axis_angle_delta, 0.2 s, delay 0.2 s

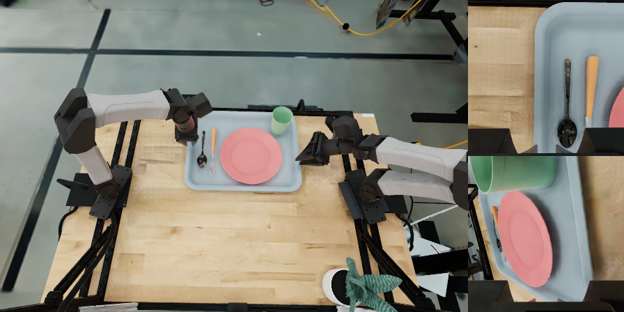R 109 -221 99, 20 70 -69, -18 -66 -73, 27. L 165 186 104, 25 1 -97, 3 -100 -1, 22. Camera -265 35 927, 43 -2 -90, 1 -100 2

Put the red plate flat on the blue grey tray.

right position: 0.1 0.1 0.2; rotation: 0.85 -0.13 -0.51 0.5; gripper: 2.6
left position: 0.0 0.0 0.0; gripper: 2.2
